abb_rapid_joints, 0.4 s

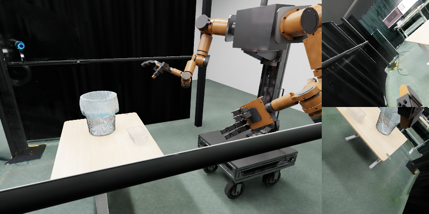R joints 114 -94 59 34 -83 -104 -29, 668 -527 335, 69 13 -71, -15 99 3, 150, tips -94 -46 167, -184 -207 115, -160 -231 112, -38 -91 42, -19 -109 35. L joints -75 -79 -148 83 -73 -107 11, 583 508 232, 89 29 -35, 28 -96 -7, 151, tips -94 46 167, -183 207 115, -160 232 111, -37 91 43, -18 109 35. Torso joints 625. Base. Camera 1202 1125 659, -33 -88 -34, -94 35 0
T_ROB_R: MoveAbsJ [113.8,-94.1,58.7,33.5,-83.2,-103.7,-29.0], vmax, fine, tool0;
T_ROB_R: g_MoveTo 150.0;
T_ROB_R: Set_thumb [-93.9,-45.7,167.2];
T_ROB_R: Set_index [-183.7,-206.6,115.5];
T_ROB_R: Set_middle [-160.2,-230.8,111.8];
T_ROB_R: Set_ring [-37.6,-90.7,42.5];
T_ROB_R: Set_little [-19.1,-109.2,34.6];
T_ROB_L: MoveAbsJ [-75.0,-78.8,-147.6,82.7,-72.5,-107.1,10.6], vmax, fine, tool0;
T_ROB_L: g_MoveTo 151.0;
T_ROB_L: Set_thumb [-94.3,46.0,166.9];
T_ROB_L: Set_index [-183.0,207.4,115.0];
T_ROB_L: Set_middle [-159.7,231.9,111.0];
T_ROB_L: Set_ring [-37.0,90.7,42.7];
T_ROB_L: Set_little [-18.4,109.4,35.1];
Set_torso [625.0];
Set_base [0.0,0.0,0.0];

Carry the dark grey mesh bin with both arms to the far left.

T_ROB_R: Set_index [-183.5,-206.4,115.8];
T_ROB_R: Set_ring [-37.7,-90.7,42.2];
T_ROB_R: Set_little [-19.3,-109.3,34.1];
T_ROB_L: Set_index [-182.8,207.3,115.2];
T_ROB_L: Set_middle [-159.4,231.6,111.4];
T_ROB_L: Set_ring [-37.3,90.9,42.2];
T_ROB_L: Set_little [-18.6,109.5,34.7];
Set_base [18.9,-5.4,-0.3];
